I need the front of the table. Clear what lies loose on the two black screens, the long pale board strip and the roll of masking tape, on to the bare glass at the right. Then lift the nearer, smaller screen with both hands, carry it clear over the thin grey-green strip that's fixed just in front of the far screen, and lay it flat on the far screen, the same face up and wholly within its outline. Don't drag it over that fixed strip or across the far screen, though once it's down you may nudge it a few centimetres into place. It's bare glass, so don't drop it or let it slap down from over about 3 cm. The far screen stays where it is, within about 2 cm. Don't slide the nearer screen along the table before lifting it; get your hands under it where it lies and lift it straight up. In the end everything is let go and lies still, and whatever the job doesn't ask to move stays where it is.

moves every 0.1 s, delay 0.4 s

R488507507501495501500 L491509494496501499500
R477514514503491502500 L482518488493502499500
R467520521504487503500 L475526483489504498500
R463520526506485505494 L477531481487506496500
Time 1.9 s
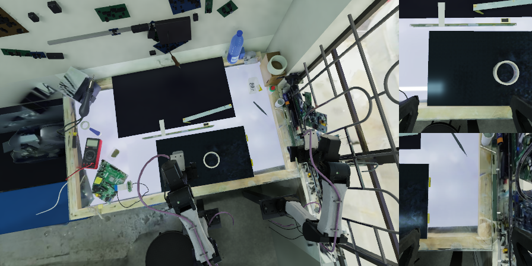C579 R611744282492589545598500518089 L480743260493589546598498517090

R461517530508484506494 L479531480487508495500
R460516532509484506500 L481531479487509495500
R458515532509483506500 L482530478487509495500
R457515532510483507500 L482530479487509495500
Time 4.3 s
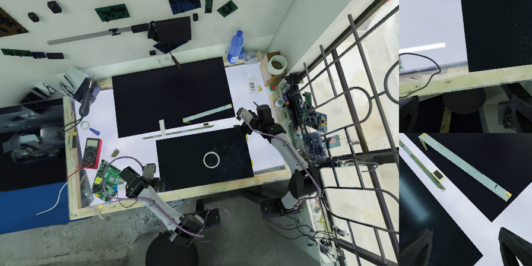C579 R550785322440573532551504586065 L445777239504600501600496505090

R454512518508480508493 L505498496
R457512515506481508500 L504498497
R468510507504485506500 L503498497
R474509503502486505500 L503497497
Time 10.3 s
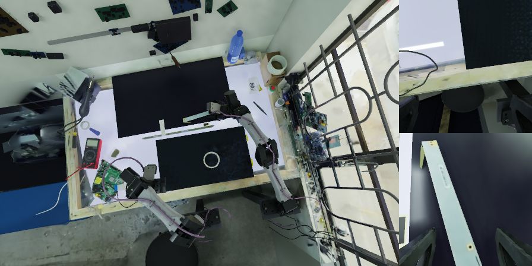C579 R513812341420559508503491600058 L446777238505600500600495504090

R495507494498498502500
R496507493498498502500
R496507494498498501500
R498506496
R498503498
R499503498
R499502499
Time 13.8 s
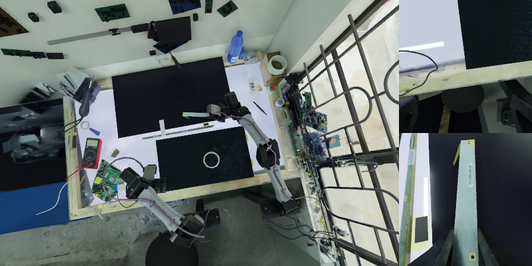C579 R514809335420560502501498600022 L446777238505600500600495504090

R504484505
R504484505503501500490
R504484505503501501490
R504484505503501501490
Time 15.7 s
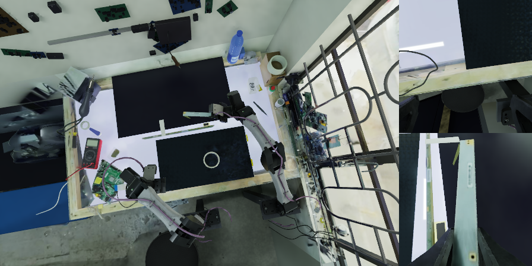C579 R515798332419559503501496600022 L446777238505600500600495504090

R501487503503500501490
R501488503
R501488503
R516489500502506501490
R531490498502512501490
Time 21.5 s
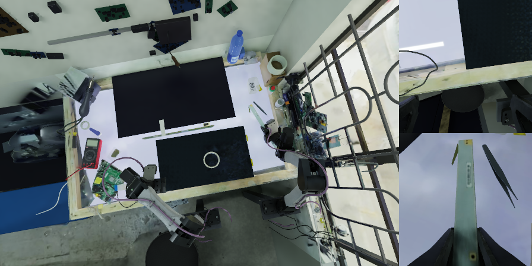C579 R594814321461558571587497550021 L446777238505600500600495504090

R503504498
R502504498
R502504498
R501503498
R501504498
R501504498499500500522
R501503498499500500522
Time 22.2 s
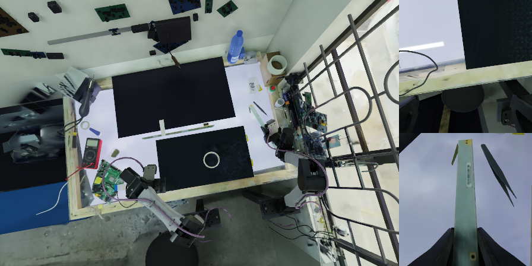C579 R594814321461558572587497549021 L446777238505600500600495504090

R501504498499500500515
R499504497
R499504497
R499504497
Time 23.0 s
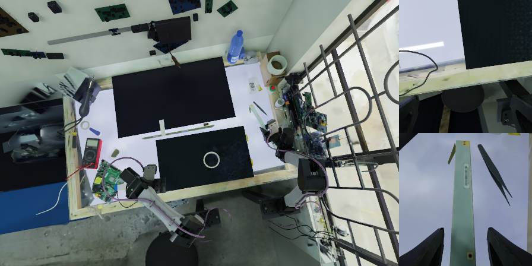C579 R595814321463558573588497548042 L446777238505600500600495504090

R469454484494495494500
R461477477490493492500
R462496471487494491500
R475499478490497493500
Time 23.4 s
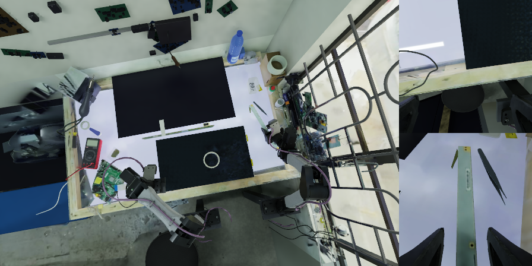C579 R595806318464561571588497548042 L446777238505600500600495504090

R476492481493497493500
R474485484495497493500
R465481483495495493500
R471480488497496495500
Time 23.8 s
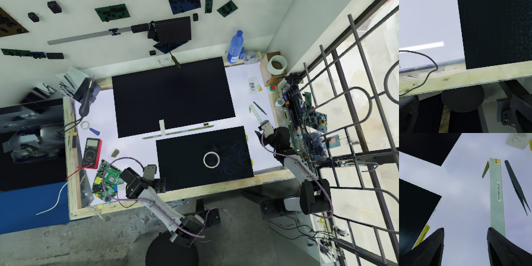C579 R582800311463570561583496555042 L446777238505600500600495504090

R473483486497497495500
R472485483495498494500
R465484479494496493500
R471483486497497495500
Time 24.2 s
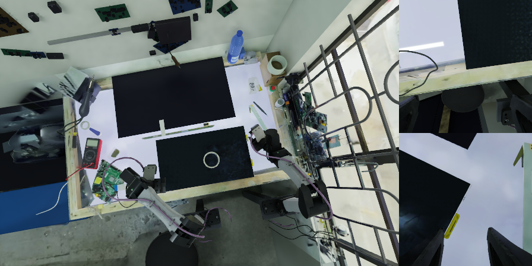C579 R573802304466579552580495560042 L446777238505600500600495504090

R474487485495498495505
R474492482493498493505
R466493478492496492500
R471493482493496494500
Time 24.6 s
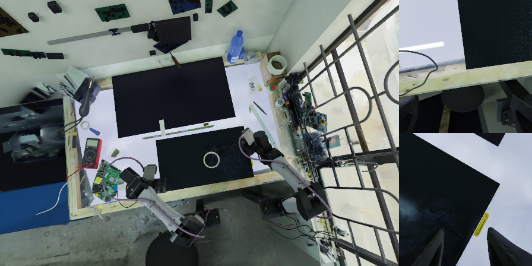C579 R563801297469584544576493565042 L446777237505600500600495504090

R474495480493497493500
R474496479492498492500
R468495477491497492500
R473494480493497494500
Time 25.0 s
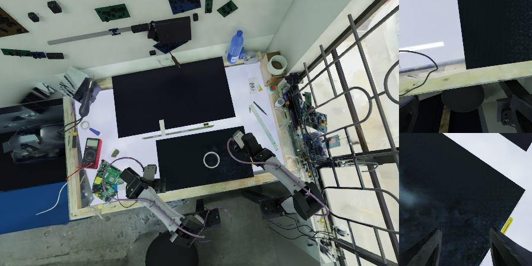C579 R553799292473589537572493569046 L446777237505600500600495504090

R475495479492497493500
R475495477491497492500
R467495474490496491500
R474495477492497493500
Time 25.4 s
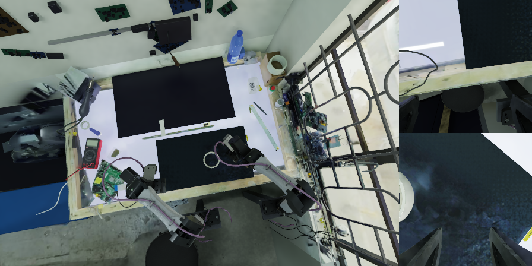C579 R544800285478593529568493573046 L446777237505600500600495504090

R477495476492497493500
R478496475491497491500
R471495474490496491500
R475495475491496493500
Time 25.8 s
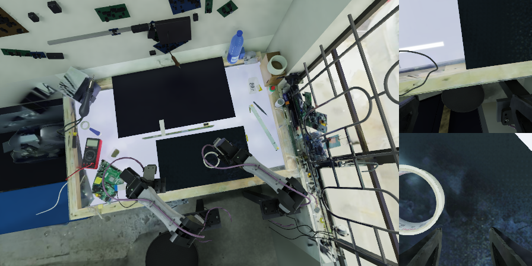C579 R533800279484597521564494577046 L446777237505600500600495504090

R482495475491497493506
R489495478492498493506
R487494481492498494500
R487495480493497495500
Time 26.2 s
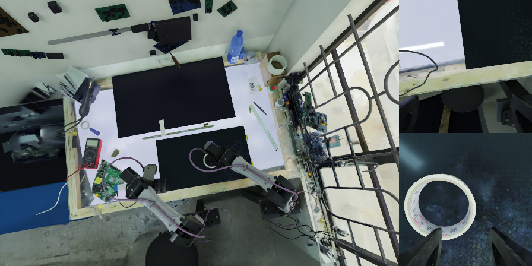C579 R524801274490599513560495580046 L446777237505600500600495504090

R490495481493497496500
R493495483494498496500
R494494485494498497500
R493494486494498497500
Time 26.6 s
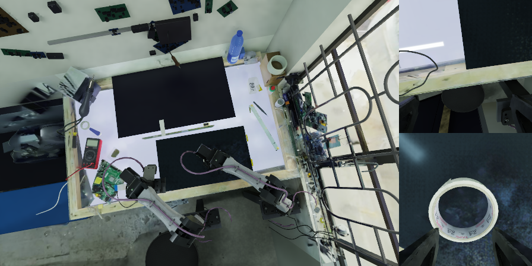C579 R518801270496600508558496581052 L446777237505600500600495504090

R493494485494498498500
R492495485495498498500
R495495486495498498500
R496494489496499499500
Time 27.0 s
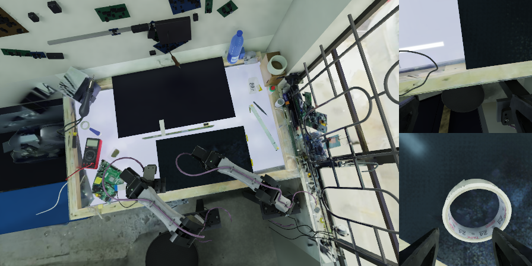C579 R516801268499600505557496582052 L446777237505600500600495504090

R499494491496499499500
R500494492497499500500
R499494493497499500500
R498495493497499500500
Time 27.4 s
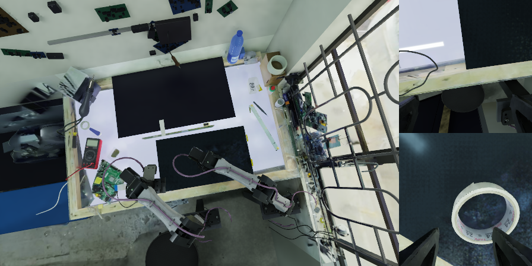C579 R513801266500600503556497583052 L446777237505600500600495504090

R499495493497499500500
R498495493497499500500
R498495493497499500500
R498494493497499500500
R498494493
R498494493
R498494493
R497494493
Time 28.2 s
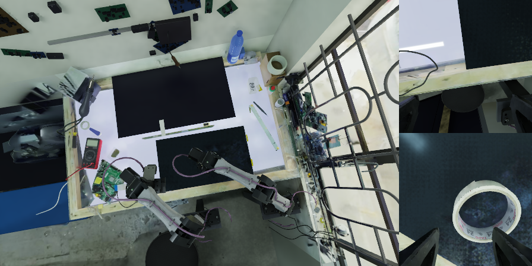C579 R513801265501600503556497583052 L446777237505600500600495504090

R498495493
R497494493
R498495493
R498495493
R498495493
R498495493
R498495493
R498495494
R498496495
R499498497
hold
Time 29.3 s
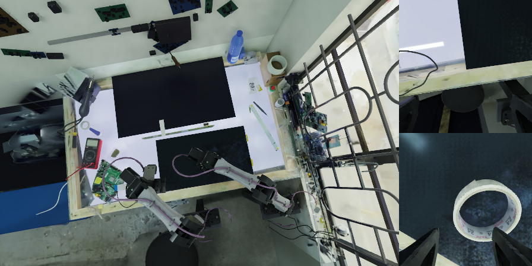C579 R513801265501600502556498583052 L446777237505600500600495504090

hold
hold
hold
R500515496
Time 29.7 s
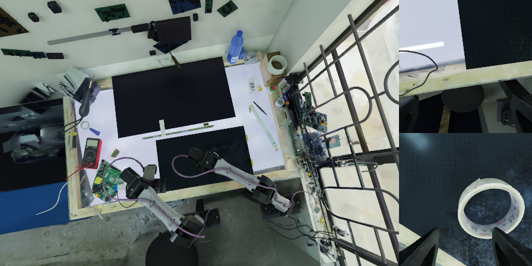C579 R513800264501600501555499583052 L446777237505600500600495504090

R501529492500499500500
R503536490
R500530494
R494520501502499504500
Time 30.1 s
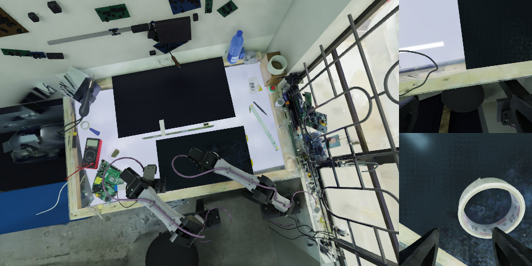C579 R513800264501600500555499583052 L446777237505600500600495504090

R494517504502500504500
R497518503
R499514502501500501460
R500510501500500501460
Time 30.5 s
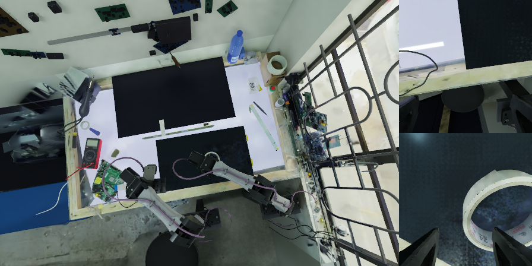C579 R515809260504600499554499584052 L446777237505600500600495504090

R501507501500500501473
R502505500500500500493
R503505500
R503505500
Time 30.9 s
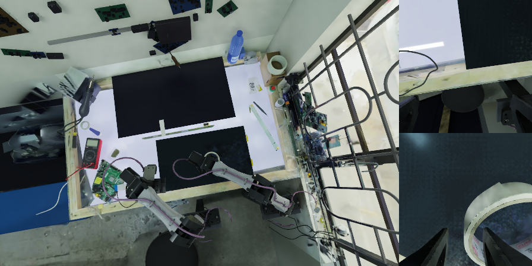C579 R513812261502600500554499584023 L446777237505600500600495504090

R503505500
R503487500
R503469500
R502451500
R501438501
R503450500
R507467498
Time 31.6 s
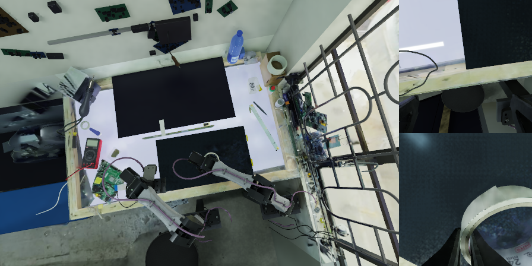C579 R513813261501600500554500584008 L446777237505600500600495504090

R509480497
R506483498
R503483500
R501483501502500503500
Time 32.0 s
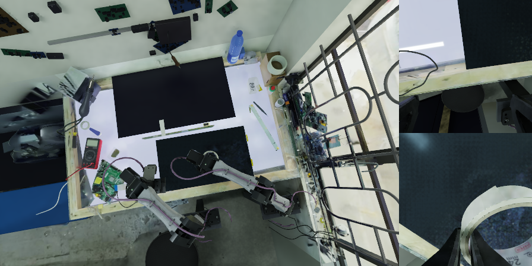C579 R511801262501600500554500584008 L446777237505600500600495504090

R500483501502500503500
R500483501502500503500
R500483501502500503500
R500483501502500503500
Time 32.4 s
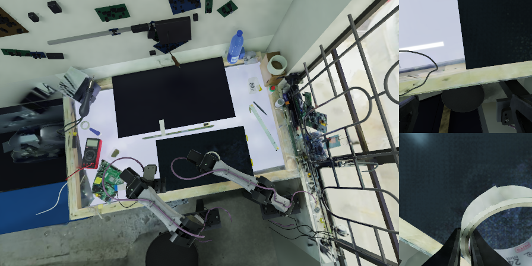C579 R513800261503600499554499584008 L446777237505600500600495504090

R500483501502500503500
R500484501502500503500
R500487502502500503500
R500493501
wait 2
R501501501
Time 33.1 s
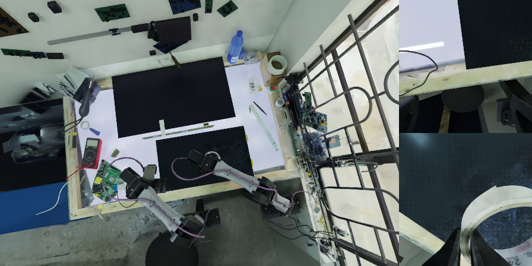C579 R513798261502600499554499584008 L446777237505600500600495504090

R501501501
R501501501
R501501501
hold
hold
R501501501
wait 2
R515501507500504499500
R528501514500509499500
R537500519500512500500
R538497526501515502500
R536497527502515503500
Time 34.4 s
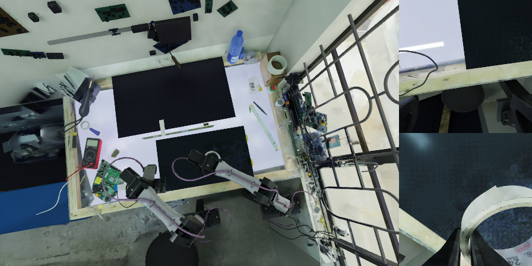C579 R513796261501600500554500584008 L446777237505600500600495504090

R533498525502514502500
R534500523502514502500
R534501524501514502500
R536501523501514501500
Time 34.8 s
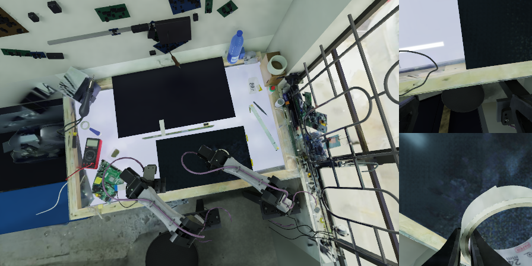C579 R526796265503600498563499577008 L446777237505600500600495504090

R536500524501514502500
R536501523502514501500
R537501522501513501500
R536501523501513501500
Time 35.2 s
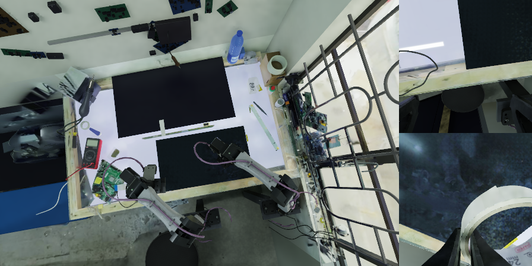C579 R539795272503600498574499567008 L446777237505600500600495504090

R537501523501513501500
R537501522501513501500
R538501521501513501500
R538501521501513500500
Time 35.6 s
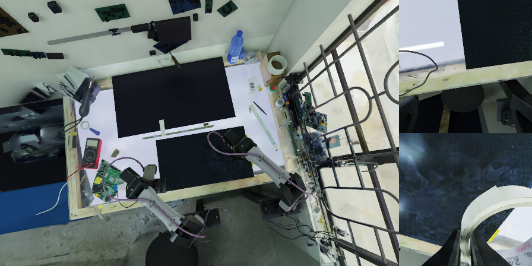C579 R551795279502600498583499555008 L446777237505600500600495504090

R538502521501512500500
R534514519501511500500
R530524516501509500500
R521526512500506500500
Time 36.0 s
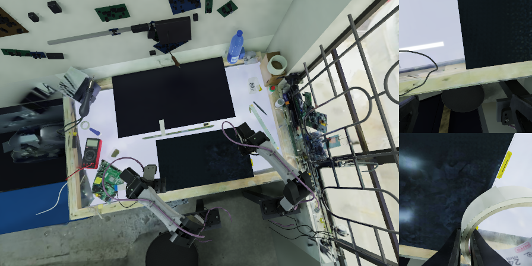C579 R564794285501600499591499541008 L446777237505600500600495504090

R510528510
R502529509
R500533505
R500533503
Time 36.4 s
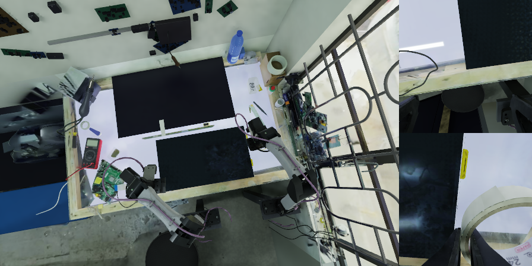C579 R576797290501600498596499528008 L446777237505600500600495504090

R501530503
R501526503
R501522503
R501521502
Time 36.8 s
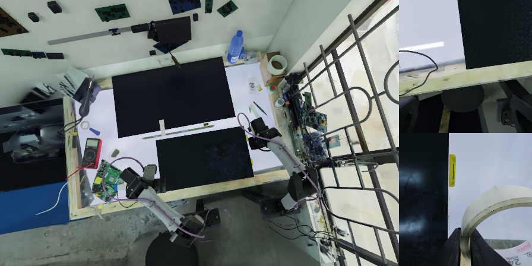C579 R578802292500600500597500525008 L446777237505600500600495504090

R501522501
R502523500
R502524499498498499500
R502521499
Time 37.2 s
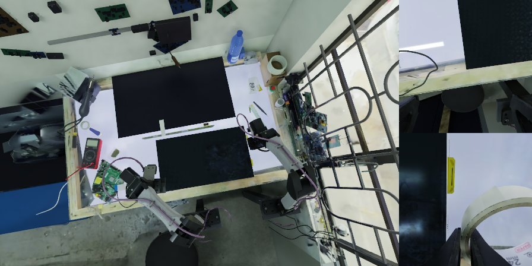C579 R577806292500600501597500525008 L446777237505600500600495504090

R502518499
R502515500
R502515500497499499500
R503515499497499499500
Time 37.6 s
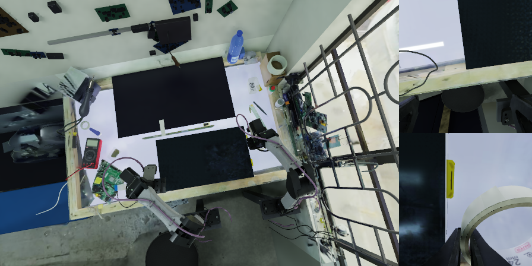C579 R577809293500600501597500526008 L446777237505600500600495504090

R503515498497499498500
R502514498497499499500
R502514498497499499500
R503514499497499499500
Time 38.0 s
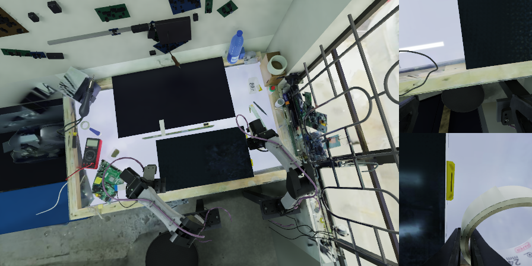C579 R577810293500600502597500526008 L446777237505600500600495504090

R502514498497499498500
R502514498497499499500
R502514498497499499500
R503514498497499499500
R503514499497499498500
R502514498497499498500
R502514498497499499500
R502514498497499499500
R502513499497499499500
R503513499497499499500
R503514498497499498500
R502513498497499499500
R502514498497499499500
R503514498497499499500
R503514498497499499500
R502513498497499498500
R502514498497499499500
R502514498497499499526 L504514501
R503513498497499499526 L509529502
R503513498497499498517 L511535503
R503499498497499498500 L509536506
R502484498497499499500 L506535510503500504500
R502475499497499499500 L506533510503499504500
R500468493499500500508 L506535511503499504500
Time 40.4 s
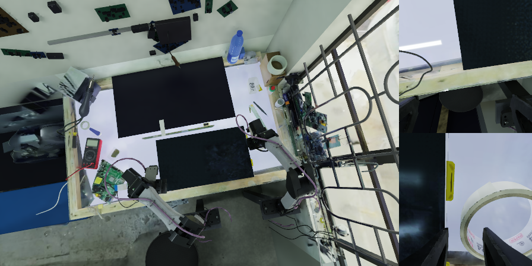C579 R577810293500600502597500526033 L448783236508600498600492504090

R499466484499500500508 L506537511504499505500
R498469479 L505536510503499504500
R494485469497502500517 L501523509503499504500
R492501461497504501517 L495510510503498504500
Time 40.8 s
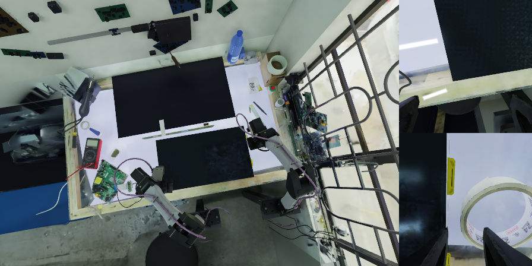C579 R577806293500600500597500526036 L453795236509600497600491504090

R492512456496505501509 L495505508503498503500
R491516457497506502516 L498504505
R488515464500507503516 L501504503
R487514468501507503508 L502504502
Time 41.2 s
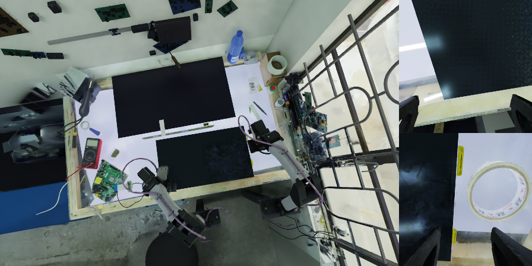C579 R576796286500600502596500527053 L456804237507600498600493503090

R489510479501506503500 L502504501
R490509484501505503516 L502504501
R492510486501505503516 L503503501
R492510484500504503509 L503503501
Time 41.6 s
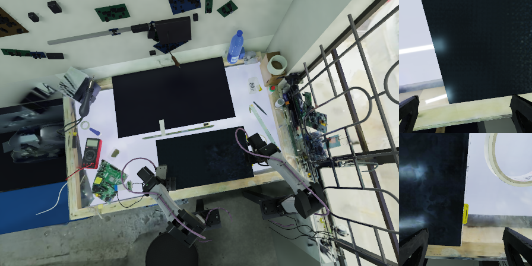C579 R575800271500600498597500524073 L454804238505600500600495504090

R492508486500504503500 L503503501
R493507490500504502500 L503503501
R494507491500503502500 L503503501
R495507492499503501500 L502503501
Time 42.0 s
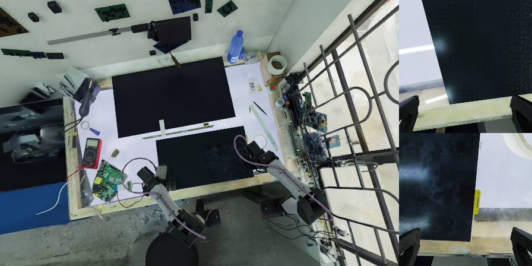C579 R573802264499600499598502521089 L454804238505600500600495504090

R496506492 L501502501
R495506492
R496506492
R497505494
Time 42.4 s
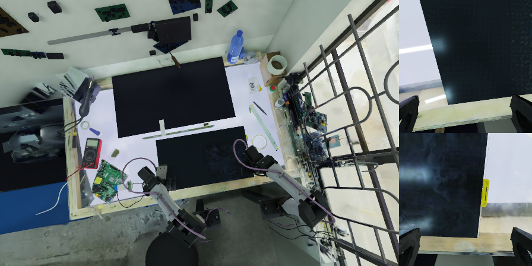C579 R571803260497600499598503518089 L455805238505600500600495504090

R498504497
R498504499
R498504499
R498504499
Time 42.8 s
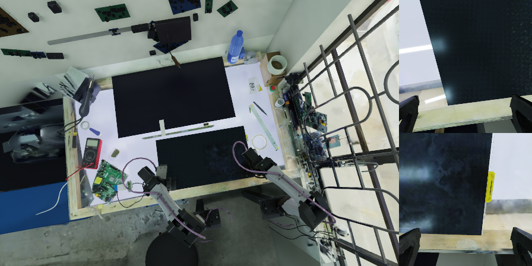C579 R570804258497600499598503518089 L455805239505600500600495505090

R498504498
R498504498
R498504498
R499504499
R499504499
R499504499
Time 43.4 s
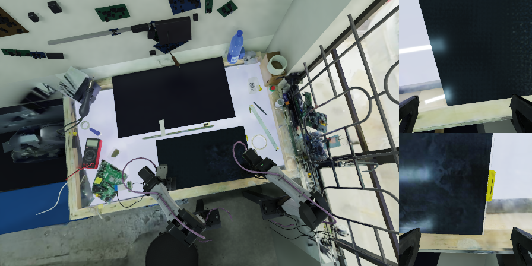C579 R570804258497600499599503517089 L455805239505600500600495505090

R499503499
R499503499
R499503499
R499503499
R499503499
R499503499
R500503499
R500503499
R501503499
R501502499
